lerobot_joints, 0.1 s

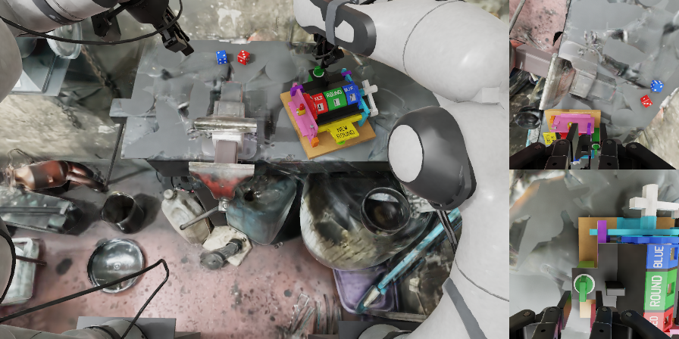R joints 4 43 9 -76 -7 118 82, 727 -180 149, -1 -1 -100, -94 -34 1, 30. L joints -8 5 0 -109 -23 121 -109, 606 149 334, 11 -34 -93, 93 36 -2, 27. Camera 72 -2 922, 39 0 -92, 2 -100 1
{"right_j1.pos": 3.6, "right_j2.pos": 42.7, "right_j3.pos": 8.8, "right_j4.pos": -75.9, "right_j5.pos": -6.9, "right_j6.pos": 117.6, "right_j7.pos": 82.3, "right_grip.pos": 34, "left_j1.pos": -7.9, "left_j2.pos": 5.1, "left_j3.pos": 0.3, "left_j4.pos": -108.9, "left_j5.pos": -22.7, "left_j6.pos": 121.0, "left_j7.pos": -109.0, "left_grip.pos": 30}

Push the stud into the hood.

{"right_j1.pos": 3.5, "right_j2.pos": 43.9, "right_j3.pos": 8.8, "right_j4.pos": -76.4, "right_j5.pos": -6.8, "right_j6.pos": 119.9, "right_j7.pos": 82.2, "right_grip.pos": 34, "left_j1.pos": -7.9, "left_j2.pos": 5.1, "left_j3.pos": 0.3, "left_j4.pos": -108.9, "left_j5.pos": -22.7, "left_j6.pos": 121.0, "left_j7.pos": -109.0, "left_grip.pos": 30}
